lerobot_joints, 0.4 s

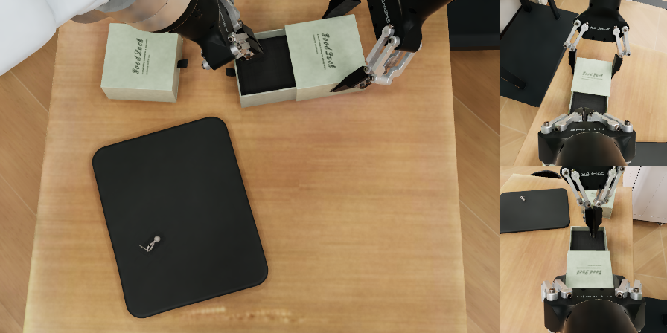R joints 30 73 -92 41 62 5 -73, 629 -41 490, -12 56 -82, 98 22 0, 78. L joints -55 -74 117 -72 -98 23 38, 621 39 512, 16 -40 -90, -93 -36 0, 5. Camera 303 2 1160, 28 6 -96, 6 -100 -4
{"right_j1.pos": 30.3, "right_j2.pos": 73.1, "right_j3.pos": -91.9, "right_j4.pos": 40.9, "right_j5.pos": 61.9, "right_j6.pos": 4.7, "right_j7.pos": -73.5, "right_grip.pos": 77, "left_j1.pos": -54.7, "left_j2.pos": -74.0, "left_j3.pos": 116.9, "left_j4.pos": -72.0, "left_j5.pos": -98.1, "left_j6.pos": 23.4, "left_j7.pos": 38.0, "left_grip.pos": 4}

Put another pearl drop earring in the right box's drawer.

{"right_j1.pos": 30.3, "right_j2.pos": 73.1, "right_j3.pos": -91.9, "right_j4.pos": 40.9, "right_j5.pos": 61.9, "right_j6.pos": 4.7, "right_j7.pos": -73.5, "right_grip.pos": 70, "left_j1.pos": -53.9, "left_j2.pos": -74.0, "left_j3.pos": 116.9, "left_j4.pos": -72.0, "left_j5.pos": -98.1, "left_j6.pos": 23.0, "left_j7.pos": 37.3, "left_grip.pos": 19}
